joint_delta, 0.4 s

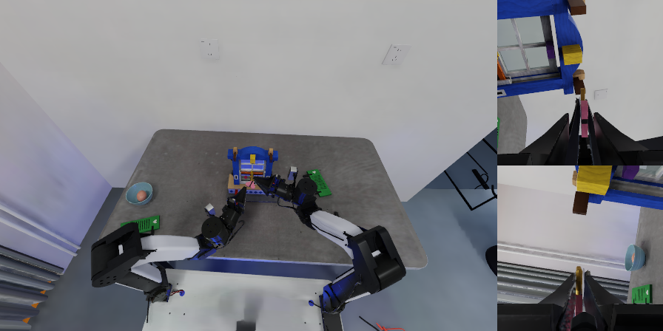R joints 26 88 45 51 -42 85, 338 -15 274, 38 92 6, 14 0 -99, 5. L joints -60 83 29 67 -36 -77, 290 25 264, 92 -38 13, -15 -1 99, 21. Camera -105 -5 890, 64 3 -77, 5 -100 1

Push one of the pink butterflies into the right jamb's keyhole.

R500500500500500500495 L521520527495530493501
